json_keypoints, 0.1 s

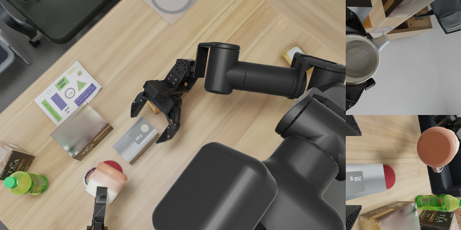R 320 -48 126, -4 82 -57, 99 -7 -16, 108. L 283 129 212, 61 -78 10, -25 -7 97, 79. Camera 130 21 1109, 16 -17 -97, -74 -68 0
{"right": {"points": [324.2, -146.9, 193.6, 256.9, -43.7, 136.0, 383.0, -52.2, 115.7]}, "left": {"points": [209.5, 222.8, 199.3, 270.7, 125.4, 259.5, 295.2, 132.0, 163.9]}}

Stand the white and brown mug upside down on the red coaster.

{"right": {"points": [321.0, -142.2, 193.3, 254.2, -30.2, 154.6, 376.0, -43.5, 117.7]}, "left": {"points": [209.5, 223.1, 199.6, 275.8, 127.0, 239.7, 290.1, 130.9, 183.9]}}
